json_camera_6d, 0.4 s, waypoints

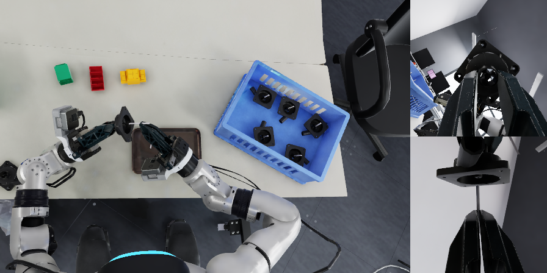R -118 -18 661, -66 -66 -35, -15 58 -80, 2. L -185 -21 670, 84 -44 -32, -21 28 -94, 17. Camera 860, 18 -21 -96
{"right": {"position": [-0.118, -0.018, 0.661], "rotation": [-0.733, 0.482, 0.480, -0.147, 0.576, -0.804], "gripper": 0.002}, "left": {"position": [-0.185, -0.021, 0.670], "rotation": [-0.499, -0.854, -0.147, -0.206, 0.281, -0.937], "gripper": 0.017}}

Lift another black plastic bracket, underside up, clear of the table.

{"right": {"position": [-0.123, -0.016, 0.663], "rotation": [-0.736, 0.478, 0.479, -0.146, 0.579, -0.802], "gripper": 0.000}, "left": {"position": [-0.184, -0.021, 0.670], "rotation": [-0.498, -0.855, -0.147, -0.208, 0.282, -0.937], "gripper": 0.000}}
